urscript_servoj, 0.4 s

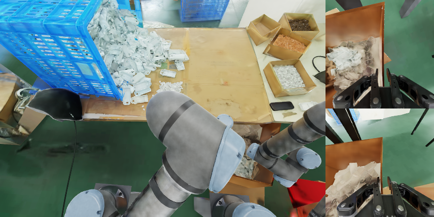R joints -124 -152 -128 44 97 -10, 396 -636 -181, 53 -21 -82, -38 -93 0, 30. L joints -130 -141 -106 -23 90 -198, 359 -229 -191, 0 0 -100, 39 92 0, 30. Camera 74 2 754, 47 7 -88, 7 -100 -4
servoj([-2.1598, -2.6453, -2.2296, 0.7606, 1.6854, -0.1692]) # right
rq_move(168) # right
servoj([-2.2707, -2.4592, -1.8517, -0.4004, 1.5688, -3.4510]) # left
rq_move(166) # left

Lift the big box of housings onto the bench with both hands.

servoj([-2.1574, -2.6488, -2.2290, 0.7641, 1.6842, -0.1671]) # right
rq_move(255) # right
servoj([-2.2705, -2.4620, -1.8500, -0.3991, 1.5688, -3.4508]) # left
rq_move(255) # left
